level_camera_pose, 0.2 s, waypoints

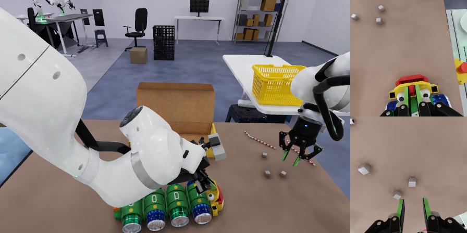R 429 515 518, -22 95 -22, 69 -1 -73, 36. L 115 502 395, 61 79 8, 13 0 -99, 14. Camera 595, 1 54 84, 100 -1 0
R607629380478595478569499427036 L529625349561579508513500401014

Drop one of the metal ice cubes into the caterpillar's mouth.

R607630379478595479568499426036 L529625349561579508513500401000
